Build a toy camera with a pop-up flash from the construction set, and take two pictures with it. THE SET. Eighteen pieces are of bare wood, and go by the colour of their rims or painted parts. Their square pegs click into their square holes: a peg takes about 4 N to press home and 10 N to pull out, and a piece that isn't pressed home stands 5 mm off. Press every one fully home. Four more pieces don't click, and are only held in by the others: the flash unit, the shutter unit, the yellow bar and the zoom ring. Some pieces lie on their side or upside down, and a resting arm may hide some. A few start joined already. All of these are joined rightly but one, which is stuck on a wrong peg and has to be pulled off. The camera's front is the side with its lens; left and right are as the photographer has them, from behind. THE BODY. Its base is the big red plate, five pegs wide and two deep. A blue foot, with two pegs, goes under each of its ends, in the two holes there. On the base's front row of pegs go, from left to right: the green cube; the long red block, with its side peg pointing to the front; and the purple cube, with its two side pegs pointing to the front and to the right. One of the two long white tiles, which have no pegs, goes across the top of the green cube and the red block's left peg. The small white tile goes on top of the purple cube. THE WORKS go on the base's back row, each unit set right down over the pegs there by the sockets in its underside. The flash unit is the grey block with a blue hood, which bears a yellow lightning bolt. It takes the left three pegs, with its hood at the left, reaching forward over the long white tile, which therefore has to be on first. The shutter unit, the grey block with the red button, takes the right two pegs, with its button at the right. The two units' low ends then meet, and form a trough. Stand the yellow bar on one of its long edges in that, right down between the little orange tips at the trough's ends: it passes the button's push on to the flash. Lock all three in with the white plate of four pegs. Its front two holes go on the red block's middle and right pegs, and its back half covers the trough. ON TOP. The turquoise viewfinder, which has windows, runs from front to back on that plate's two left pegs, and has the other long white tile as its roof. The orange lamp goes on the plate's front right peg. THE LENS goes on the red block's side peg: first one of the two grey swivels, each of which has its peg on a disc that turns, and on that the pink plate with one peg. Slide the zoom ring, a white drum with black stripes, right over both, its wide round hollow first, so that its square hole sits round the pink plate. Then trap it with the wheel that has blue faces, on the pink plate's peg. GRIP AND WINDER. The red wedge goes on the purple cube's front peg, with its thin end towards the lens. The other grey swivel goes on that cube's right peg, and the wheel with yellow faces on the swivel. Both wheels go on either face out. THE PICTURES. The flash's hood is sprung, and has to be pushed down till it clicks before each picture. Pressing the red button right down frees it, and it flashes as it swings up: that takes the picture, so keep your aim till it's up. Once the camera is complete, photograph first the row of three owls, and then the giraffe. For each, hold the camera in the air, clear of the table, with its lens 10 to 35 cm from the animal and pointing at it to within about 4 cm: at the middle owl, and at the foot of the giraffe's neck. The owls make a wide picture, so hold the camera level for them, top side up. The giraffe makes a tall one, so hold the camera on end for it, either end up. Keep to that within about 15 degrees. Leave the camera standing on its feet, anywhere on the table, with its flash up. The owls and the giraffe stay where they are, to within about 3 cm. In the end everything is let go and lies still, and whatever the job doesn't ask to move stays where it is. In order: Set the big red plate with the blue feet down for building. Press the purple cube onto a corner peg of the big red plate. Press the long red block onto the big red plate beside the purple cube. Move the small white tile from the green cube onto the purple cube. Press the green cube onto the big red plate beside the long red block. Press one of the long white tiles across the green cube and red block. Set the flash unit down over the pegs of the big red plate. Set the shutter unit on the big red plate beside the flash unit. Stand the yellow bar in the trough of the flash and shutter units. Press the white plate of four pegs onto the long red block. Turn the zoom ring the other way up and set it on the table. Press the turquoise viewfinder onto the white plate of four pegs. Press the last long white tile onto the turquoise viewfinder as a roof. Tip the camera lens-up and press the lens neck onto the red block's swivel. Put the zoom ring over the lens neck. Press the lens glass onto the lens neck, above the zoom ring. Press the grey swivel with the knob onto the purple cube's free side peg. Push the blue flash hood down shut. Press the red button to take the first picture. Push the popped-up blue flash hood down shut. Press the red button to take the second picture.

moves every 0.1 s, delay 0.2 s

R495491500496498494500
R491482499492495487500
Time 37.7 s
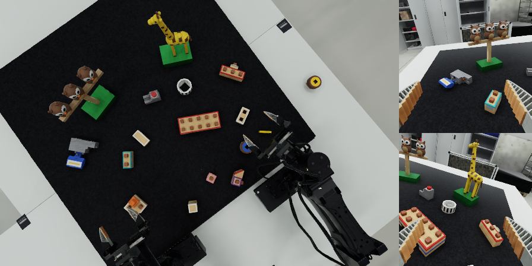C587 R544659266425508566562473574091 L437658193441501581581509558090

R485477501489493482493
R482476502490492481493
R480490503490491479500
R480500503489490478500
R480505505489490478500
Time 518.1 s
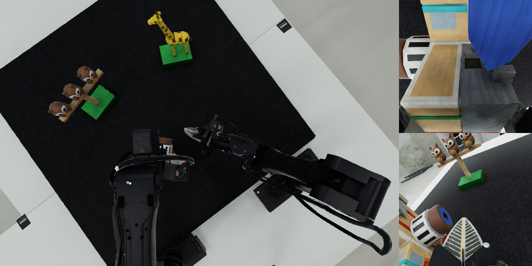C587 R490668262407522530537545581000 L463661235484599503484501401062

R536528507499498467500 L490495515507498506490
R542529502497497466500 L493495511506499504490
R544528500496496466500 L496496507504499502490
R548523496495496467540 L504495512506497497490
R551524488493495467540 L510494518508495493490
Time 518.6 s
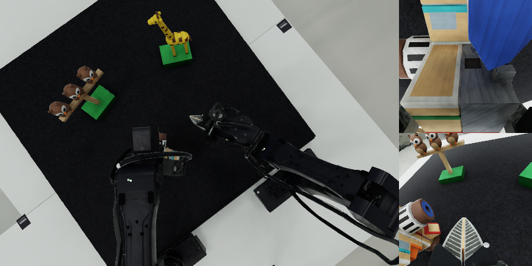C587 R496662272414538535547528584000 L460661239477597508484505401062

R553525483492495468540 L514494522510493490490
R555522478491495469521 L518497525511492487490
R555522472490494470513 L521501526512492485490
R554522469489494471500 L522502525512492484490
R555522464488494472500 L524503526512493483490
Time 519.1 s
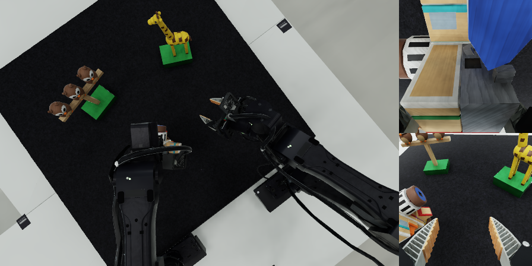C587 R508651276423552538551513585059 L461660244481597515491513401062

R555522461487494473500 L525505527512493482490
R554522459487494474500 L526507527512493481490
R553523455487495475500 L527510526511493480490
R552523451487495476500 L529511526511494479490
R551524450487495476500 L529509526511495479490
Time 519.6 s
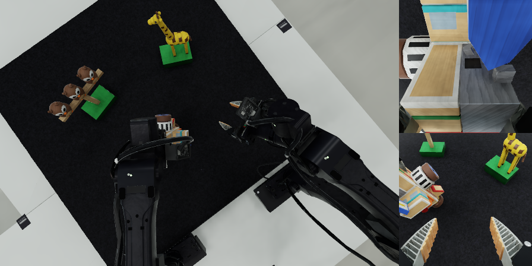C587 R522642271431563536549504587060 L466662251493597525503525403062

R538528446487496477500 L531508527513495477490
R525533440488496478500 L533507528514495476490
R519538446488498480500 L531504527513496477490
R523536467489503482500 L534500528514496475490
R526534486491506484500 L539501529515496472490
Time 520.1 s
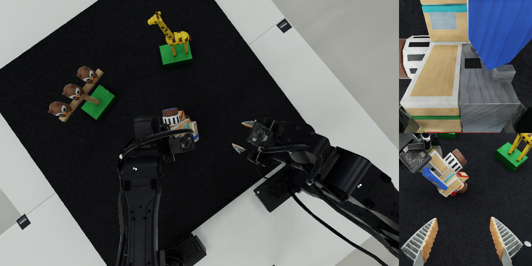C587 R527638254435571528540501592060 L472669256507595531517530406062

R526532492492506485500 L543504527515497468490
R524530491493503486500 L546504525515498466490
R522530490493502486500 L549503519513500465490
R522530490493502486500 L551502514512502464490
R520529490493501487500 L553502508510504463490
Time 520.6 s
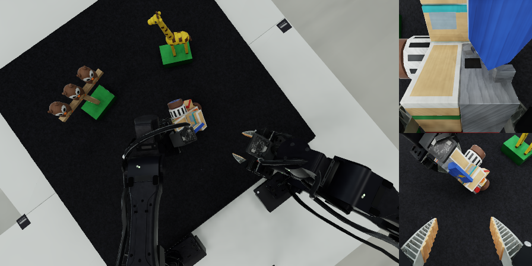C587 R529639250437572528542502591060 L478674263524586544535535413062

R517525492494501489500 L555503503509506462490
R513518493496500491500 L556503495508509462490
R509510495497500494500 L556502490507510462490
R505505497499500497500 L555501484506513463490
R502503498 L554500479505514463490
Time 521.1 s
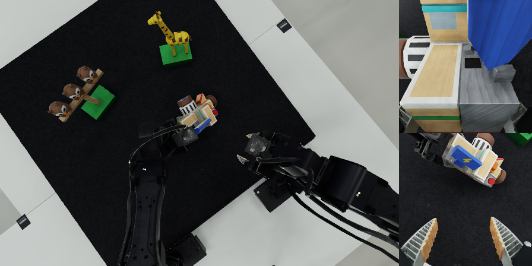C587 R533645249445580525544502590060 L487680265547570554550530419062

L552499473505517464490
L550499468505518464490
R498499500 L547499463505520466490
R498498500 L543498461505521469490
R498498500 L536491468506519476490
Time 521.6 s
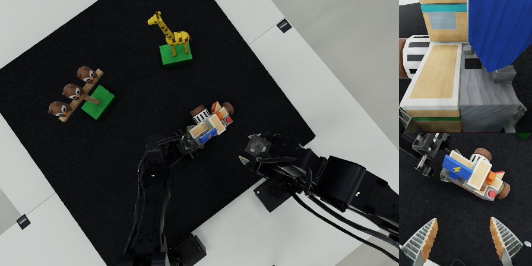C587 R534646248447581525544502590060 L498688257569550552555511417062

R499498500 L530492474507517481490
R499499501 L526494478508516485490
R499499501 L523493481509515487490
R499499501 L520496482508514489490
R499499501 L519498482506513491490
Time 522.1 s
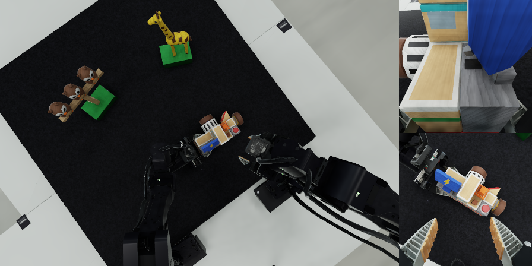C587 R534646248447581524544502590060 L504694250580537547551501414062

L518497483506512492490
L516499483505512493490
L516501483504511493490
L515503483504511494490
L515502483503510494490
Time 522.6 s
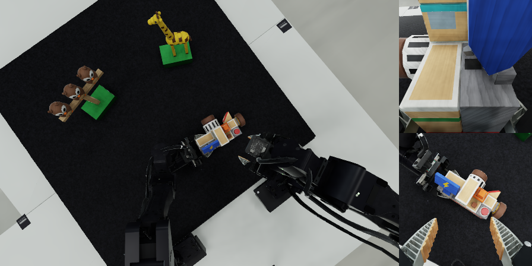C587 R534646248447581525544502590060 L505696250583532546549502413062

L514504482502510495490
L514506482502510495490
L514506482501509496490
L513506482501509496490
L513505482500509496490
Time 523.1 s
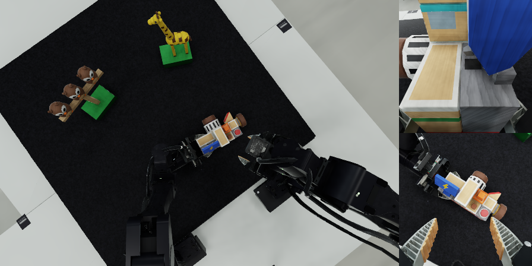C587 R534646248446581525544502590060 L505696251584529546547503412062

L513505482500509496490
L513505482500508496490
L513505482499508496490
L512505482499508497490
L511504483498508497490
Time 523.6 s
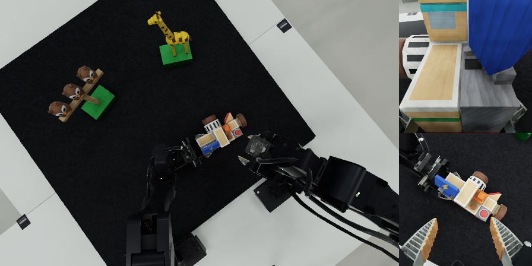C587 R534646248446581525544502590060 L506697251584527546546505412062

L510504485497507497490
L508504487496506497490
L505504490496503498490
L501504494497501499490
L499503497
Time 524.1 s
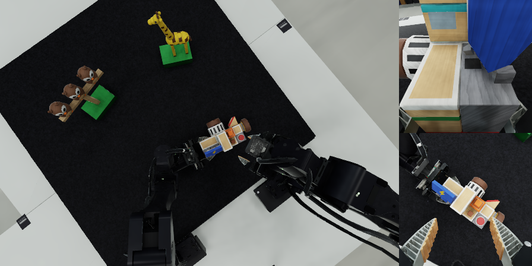C587 R534646248446581525544502590060 L508697248588525541541505409062

L499503499
L498503500
L498503500
L498503500
L499503500
L499503500
L499503500
L499502500
L499502500
L499502500
L499502500
L499502500
L499502500
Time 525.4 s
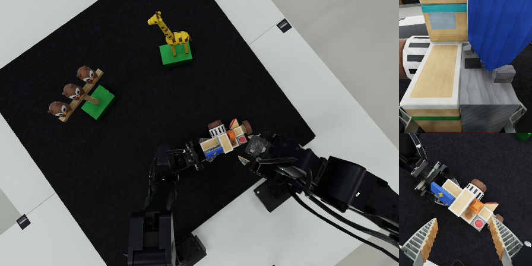C587 R534646248446581525544502590060 L509697247588525539540504408062

L499502500
L499502500
L499502501499500501522
L499502501499499500522
L499501501500500500517
L498491510506499501500
